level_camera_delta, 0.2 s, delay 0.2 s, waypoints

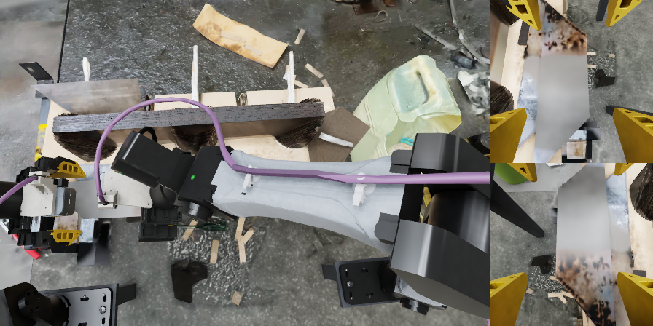R -160 532 100, -57 82 -1, -6 -3 100, 93. L -287 526 95, 61 78 10, 6 8 -99, 93. Camera 575, 4 95 32, 100 -4 0

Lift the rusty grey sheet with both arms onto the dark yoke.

R491496514503501505500 L501508502501500501500
